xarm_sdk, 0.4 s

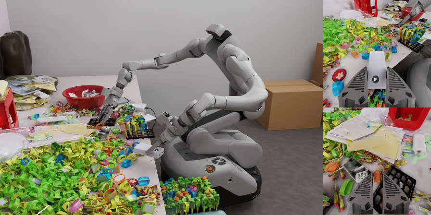R 694 -233 54, 55 20 -81, 33 -94 -1, 36. L 533 332 95, 44 -50 -74, -75 -67 0, 70. Camera 972 1692 839, -32 -88 -34, -94 34 0
right.set_servo_cartesian([694.3, -232.6, 54.3, -179.4, -36.1, 18.9])
right.set_gripper_position(257)
left.set_servo_cartesian([532.7, 331.6, 95.4, 179.8, -42.1, -48.2])
left.set_gripper_position(498)

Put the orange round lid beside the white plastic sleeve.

right.set_servo_cartesian([708.8, -226.0, 35.4, -179.9, -36.0, 19.4])
right.set_gripper_position(229)
left.set_servo_cartesian([532.7, 331.6, 95.2, 179.8, -42.1, -48.2])
left.set_gripper_position(452)
